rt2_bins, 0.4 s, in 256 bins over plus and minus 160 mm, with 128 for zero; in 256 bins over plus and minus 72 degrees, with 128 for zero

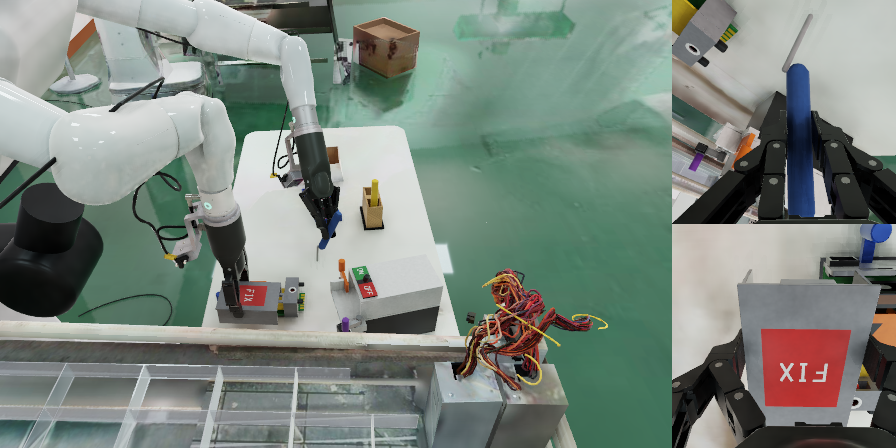R 372 -117 82, 3 1 -100, -5 100 0, 80. L 543 74 112, 23 -60 -77, 64 69 -34, 18. Camera 623 -801 876, -5 77 -64, 100 6 -1

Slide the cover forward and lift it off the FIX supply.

0 137 96 108 128 126 129 78 128 127 129 123 172 181 255
